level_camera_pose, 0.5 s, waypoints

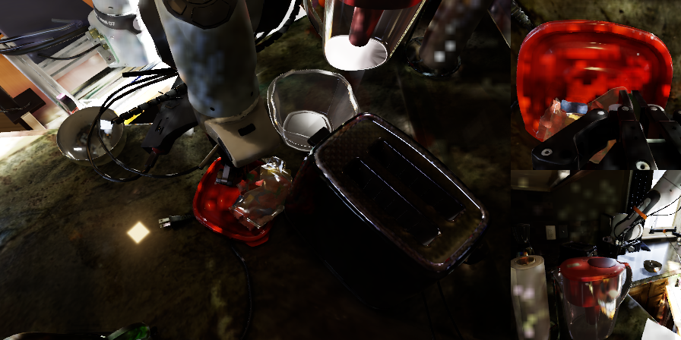R -26 530 267, 5 100 -2, 28 0 96, 8. Camera 568, 0 89 46, 100 0 0
R494632317505600498528500596008

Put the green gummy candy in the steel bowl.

R485619319503600499534500594000
